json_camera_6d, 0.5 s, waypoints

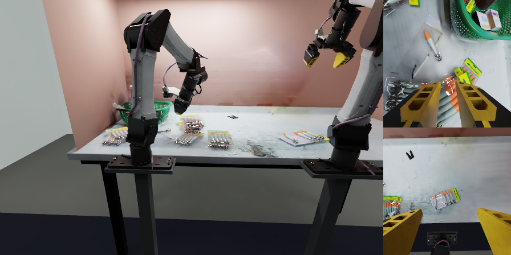R 520 -248 735, 4 68 73, 100 0 -5, 94. L -59 -78 872, -34 70 62, 18 -60 78, 26. Camera 329, 0 -94 -33
{"right": {"position": [0.520, -0.248, 0.735], "rotation": [0.034, -0.729, 0.684, 0.999, 0.000, -0.050], "gripper": 0.094}, "left": {"position": [-0.059, -0.078, 0.872], "rotation": [-0.921, -0.383, -0.077, 0.184, -0.600, 0.779], "gripper": 0.026}}

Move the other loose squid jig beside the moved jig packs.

{"right": {"position": [0.520, -0.249, 0.735], "rotation": [0.034, -0.729, 0.683, 0.999, 0.001, -0.049], "gripper": 0.094}, "left": {"position": [-0.138, -0.061, 0.875], "rotation": [-0.887, -0.363, -0.283, -0.039, -0.554, 0.832], "gripper": 0.026}}
